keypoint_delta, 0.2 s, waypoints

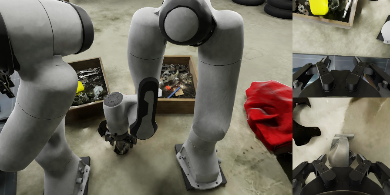R -120 773 444, -1 100 2, 99 1 -12, 85. L -596 521 568, 0 100 0, 47 1 -88, 70. Camera 794, 0 71 71, 100 0 0

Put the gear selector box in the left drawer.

R498509500504503498504499498 L500500500498500504503500496
